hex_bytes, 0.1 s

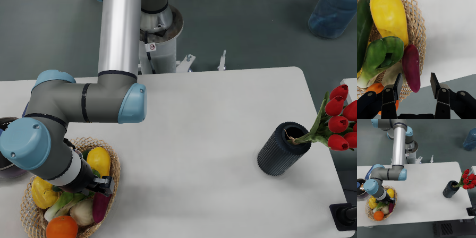R -203 724 176, 15 99 -4, 98 -16 -11, 54. Camera 858, 1 88 47, 100 -1 0

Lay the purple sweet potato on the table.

800800800800800800637
